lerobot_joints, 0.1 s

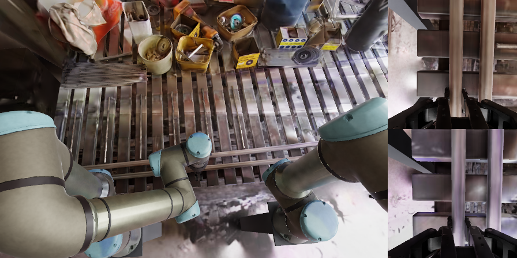R joints 25 -91 145 -145 -91 24, 253 -563 18, -1 0 -100, 100 3 -1, 21. L joints 17 -85 139 -144 -91 16, 232 22 22, 0 1 -100, 100 3 0, 21. Camera 13 50 976, 39 -3 -92, -7 -100 0
{"right_j1.pos": 25.3, "right_j2.pos": -90.6, "right_j3.pos": 145.5, "right_j4.pos": -145.1, "right_j5.pos": -91.0, "right_j6.pos": 23.9, "right_grip.pos": 24, "left_j1.pos": 17.2, "left_j2.pos": -85.2, "left_j3.pos": 139.3, "left_j4.pos": -144.3, "left_j5.pos": -90.6, "left_j6.pos": 16.0, "left_grip.pos": 24}

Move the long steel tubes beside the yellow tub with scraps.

{"right_j1.pos": 25.8, "right_j2.pos": -94.9, "right_j3.pos": 143.5, "right_j4.pos": -139.0, "right_j5.pos": -90.9, "right_j6.pos": 24.4, "right_grip.pos": 0, "left_j1.pos": 17.6, "left_j2.pos": -89.1, "left_j3.pos": 137.6, "left_j4.pos": -138.9, "left_j5.pos": -90.6, "left_j6.pos": 16.4, "left_grip.pos": 0}
